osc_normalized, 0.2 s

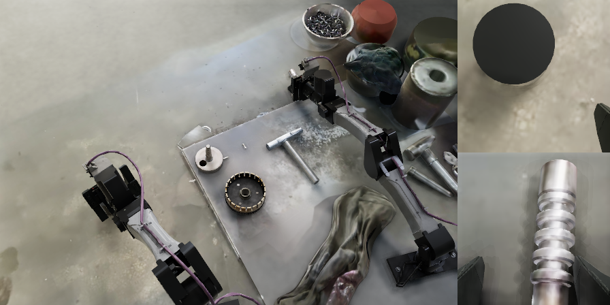R 737 -187 7, 93 20 -32, 21 -98 1, 56. L 375 511 134, 71 35 -61, 44 -90 -1, 86. Camera -193 311 1219, 50 -13 -86, -24 -97 0

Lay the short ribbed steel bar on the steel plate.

[0.002, -0.004, 0.001, 0.002, -0.006, -0.001, -0.27, 0.000, 0.000, 0.000, 0.000, 0.000, 0.000, -0.99]
